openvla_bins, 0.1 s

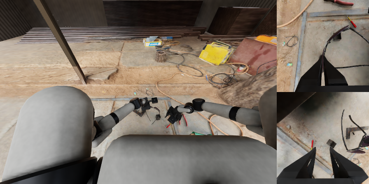R 235 211 689, -39 68 63, -72 -65 26, 40. L 89 130 768, 46 40 79, 13 85 -50, 3. Base. Camera 776, 0 -70 -72

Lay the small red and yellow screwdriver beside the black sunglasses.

134 134 135 121 138 128 113 131 131 131 126 115 122 0 128 128 128
